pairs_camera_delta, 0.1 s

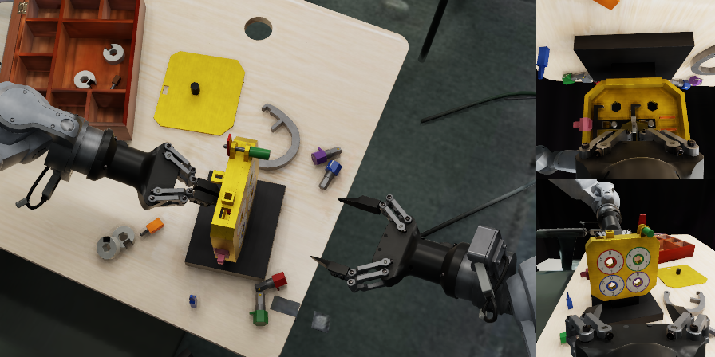R 81 68 946, -84 -24 49, 44 -83 35, 90. L -56 32 968, 90 34 27, 22 -90 38, 6. Camera 1015, 0 -39 -92

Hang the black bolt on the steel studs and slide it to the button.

L: position x=+0 y=+0 z=+0 rotation rx=+0.0 ry=-0.1 rz=-0.4 grip=+13
